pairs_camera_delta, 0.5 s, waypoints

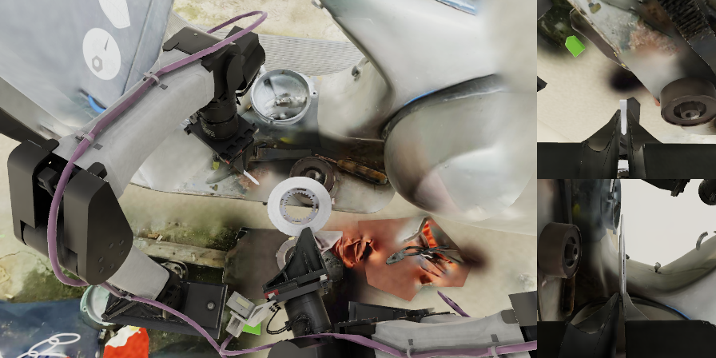R 58 95 600, -29 -84 45, -14 -43 -89, 4. L -54 -25 671, -3 41 91, 68 -67 32, 5. Camera 736, -6 -37 -93

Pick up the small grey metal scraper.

R: grip=-4 | L: position x=+53 y=+6 z=-61 rotation rx=+1.0 ry=+14.1 rz=+16.4 grip=-5
